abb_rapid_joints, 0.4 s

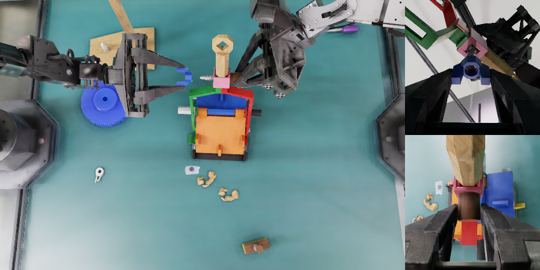R joints -24 -4 30 51 39 -48, 88 -48 194, -21 71 -67, 94 -4 -33, 20. L joints 29 5 60 36 -67 -166, 93 65 186, -4 -100 -1, 88 -4 46, 32. Camera -156 -7 792, 22 4 -97, 0 -100 -5
T_ROB_R: MoveAbsJ [-24.5,-4.0,29.9,50.6,39.1,-48.4], vmax, fine, tool0;
T_ROB_R: g_MoveTo 19.6;
T_ROB_L: MoveAbsJ [29.4,5.4,59.7,36.0,-67.2,-166.0], vmax, fine, tool0;
T_ROB_L: g_MoveTo 31.7;

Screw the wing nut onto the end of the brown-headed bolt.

T_ROB_R: g_MoveTo 0.0;
T_ROB_L: MoveAbsJ [27.7,5.9,57.6,35.1,-66.1,-165.5], vmax, fine, tool0;
T_ROB_L: g_MoveTo 0.0;
